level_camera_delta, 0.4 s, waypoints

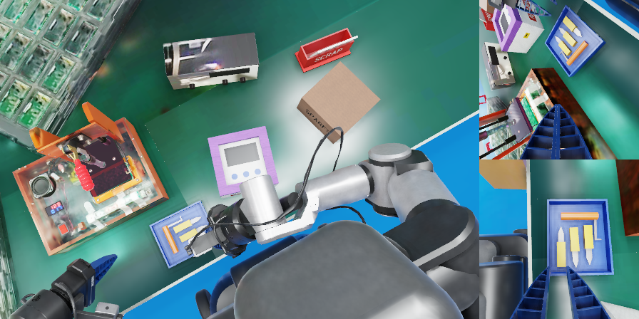R -68 998 -37, -43 87 -22, -45 0 89, 22. L -292 908 -80, 43 73 53, -20 64 -74, 0. Camera 1071, 0 99 16, 100 0 0

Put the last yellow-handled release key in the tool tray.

R550421510500500500499 L500500500500500500501
